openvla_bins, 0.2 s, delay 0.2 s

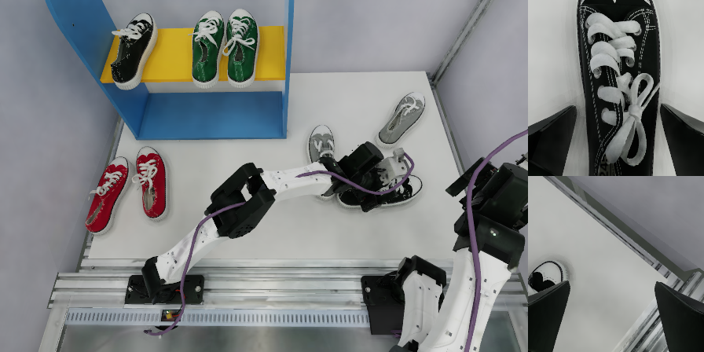R 497 52 691, 67 -26 69, 64 67 -37, 86. L 321 42 896, 79 16 60, 18 87 -46, 86. Camera 859, -3 -47 -88

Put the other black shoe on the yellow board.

128 128 128 128 128 128 255 128 128 128 128 128 128 255
